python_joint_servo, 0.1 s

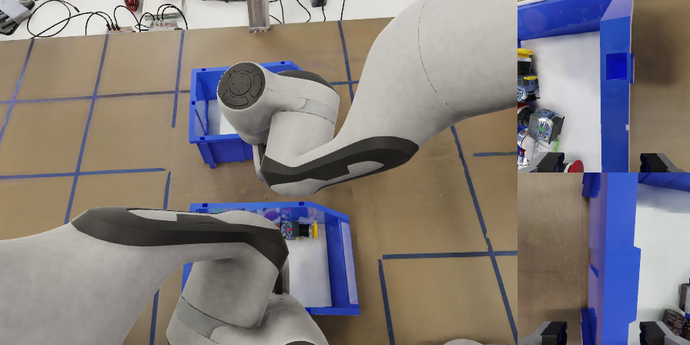R joints 18 29 20 -120 -47 148 27, 478 -17 118, 26 -10 -96, 97 6 25, 51. L joints -37 9 -34 -151 47 150 24, 138 -14 124, 27 10 -96, -96 5 -27, 52. Camera 112 -24 752, 41 4 -91, -3 -100 -5
right.servo_j([0.306, 0.512, 0.345, -2.096, -0.827, 2.589, 0.475])
right.gripper.move(0.051)
left.servo_j([-0.640, 0.155, -0.596, -2.632, 0.822, 2.611, 0.415])
left.gripper.move(0.052)

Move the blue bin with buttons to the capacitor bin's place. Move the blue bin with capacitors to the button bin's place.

right.servo_j([0.289, 0.466, 0.369, -2.119, -0.793, 2.569, 0.449])
right.gripper.move(0.078)
left.servo_j([-0.628, 0.096, -0.634, -2.659, 0.701, 2.623, 0.498])
left.gripper.move(0.078)
